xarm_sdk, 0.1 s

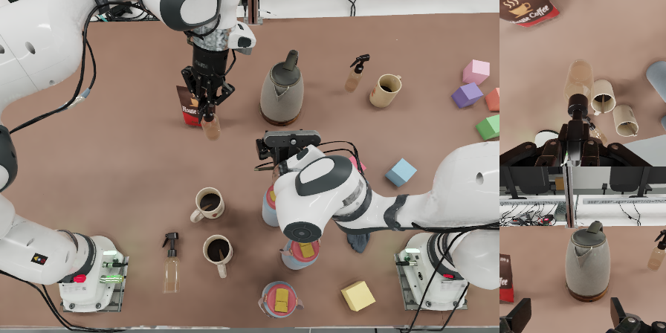R 301 -72 274, 86 2 -52, 2 -100 0, 86. L 333 131 362, -32 21 -92, -48 -88 -3, 15. Camera -89 8 1036, 36 2 -93, -1 -100 -2
right.set_servo_cartesian([301.3, -72.2, 273.5, -179.7, -58.9, 1.1])
right.set_gripper_position(850)
left.set_servo_cartesian([332.9, 130.9, 361.7, -177.9, 22.6, -27.8])
left.set_gripper_position(152)

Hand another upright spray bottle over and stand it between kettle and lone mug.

right.set_servo_cartesian([281.3, -26.4, 294.6, -179.6, -56.9, 5.5])
left.set_servo_cartesian([328.4, 117.3, 383.8, -179.9, 23.9, -25.6])
left.set_gripper_position(3)
